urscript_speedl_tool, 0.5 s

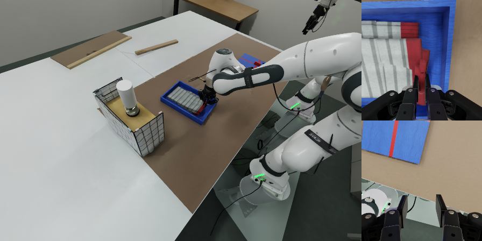R 998 389 1189, 0 100 0, 37 0 93, 40. L 226 653 604, 0 100 0, 82 -1 -58, 12. Camera 717, 9 81 58, 99 -11 0

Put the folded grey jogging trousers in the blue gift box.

speedl(in_tool([0.000, 0.000, 0.000, 0.00, 0.00, 0.00]), a=5) # right
rq_move(138) # right
speedl(in_tool([0.000, 0.014, 0.026, 0.00, 0.00, 0.00]), a=5) # left
rq_move(255) # left
